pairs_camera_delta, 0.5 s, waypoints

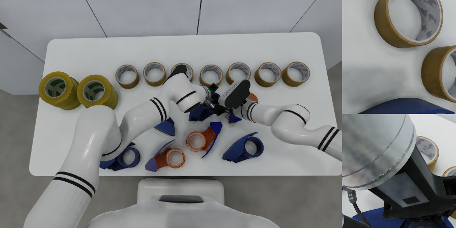R 166 -45 818, -38 -19 91, 71 -69 15, 0. L 148 -75 823, 35 -8 93, 62 -72 -30, 0. Camera 849, -4 -24 -97

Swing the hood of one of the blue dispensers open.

R: position x=+3 y=+2 z=+2 rotation rx=-0.4 ry=+0.5 rz=+0.0 | L: position x=-47 y=-11 z=+6 rotation rx=-0.1 ry=-0.2 rz=-0.4
